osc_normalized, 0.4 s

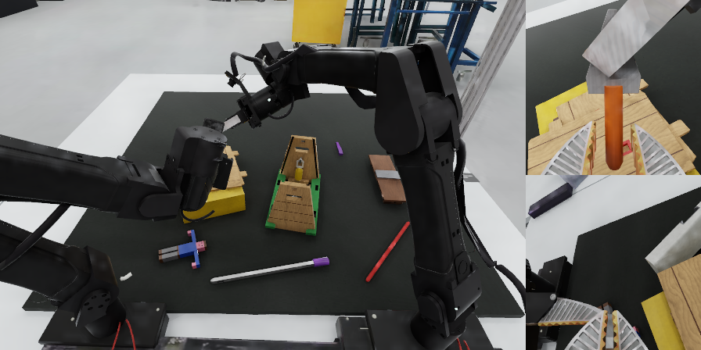R 317 111 238, -31 86 -42, 86 6 -50, 2. L 284 124 203, 96 1 -27, -7 -96 -26, 18. Camera -208 -4 563, 76 3 -65, 4 -100 0

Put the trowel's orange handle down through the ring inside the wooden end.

[0.000, 0.000, 0.000, 0.000, 0.000, 0.000, 1.00, -0.118, 0.009, 0.013, 0.010, 0.005, 0.014, 0.01]
